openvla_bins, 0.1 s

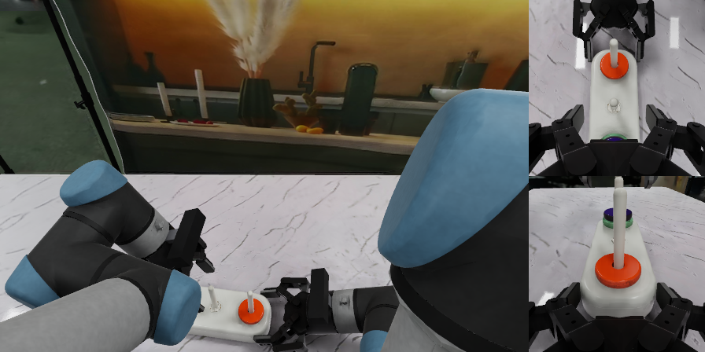R -5 280 705, -90 21 39, 14 -71 69, 83. L -114 205 648, 43 68 59, -14 70 -70, 70. Camera 727, 0 -70 -71

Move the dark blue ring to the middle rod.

128 128 128 128 128 128 131 124 135 136 128 128 128 210
